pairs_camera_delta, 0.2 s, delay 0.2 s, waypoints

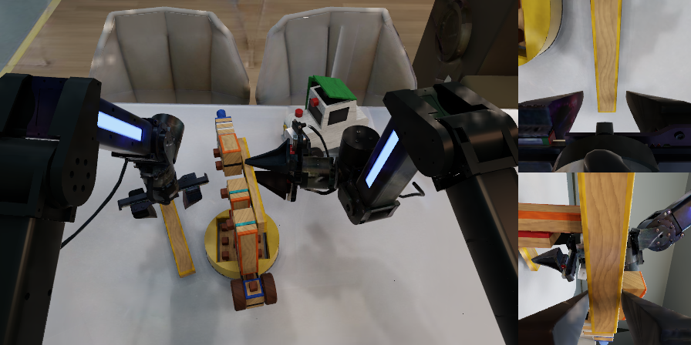R -13 -5 686, -100 -5 4, 0 -64 -76, 31. L -184 77 799, -6 51 86, -94 27 -22, 57. Camera 702, 0 -64 -76

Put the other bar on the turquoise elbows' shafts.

R: position x=+0 y=+0 z=+0 rotation rx=-0.1 ry=+0.5 rz=+0.5 grip=-31 | L: position x=-3 y=+1 z=+5 rotation rx=-0.1 ry=-0.3 rz=-0.1 grip=+1
